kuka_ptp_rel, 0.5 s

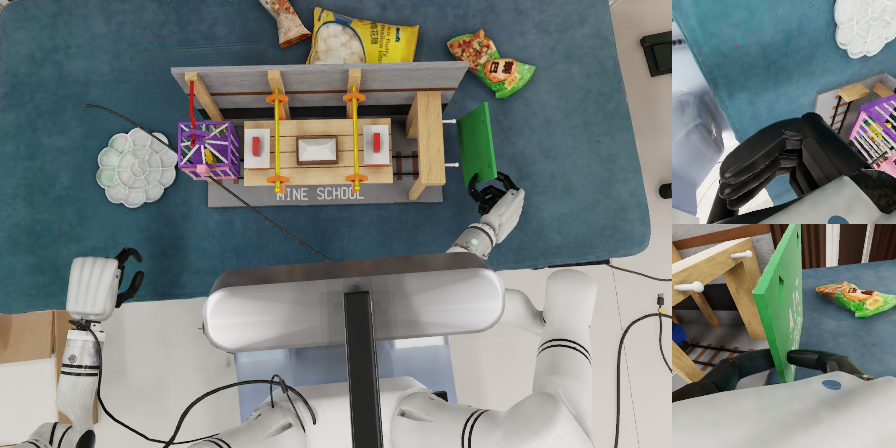R joints 38 -110 34 -94 -9 113 3, 423 -301 97, 90 29 -33, 24 -95 -18, 5, tips 3 104 110, -12 113 143, -18 70 92, -34 75 80, -51 77 69. L joints -3 -71 -2 -89 97 81 4, 299 355 142, 30 -51 -81, 91 -9 40, 17, tips -2 100 114, 16 118 144, 20 69 88, 37 74 78, 53 78 69. Camera 193 3 1127, 15 -1 -99, -10 -100 0

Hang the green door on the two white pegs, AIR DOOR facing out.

R: PTP_REL {A1 17.15, A2 -7.99, A3 7.88, A4 13.46, A5 11.37, A6 11.02, A7 -4.26}
R: GRIP(0.0)
L: GRIP(22.4)
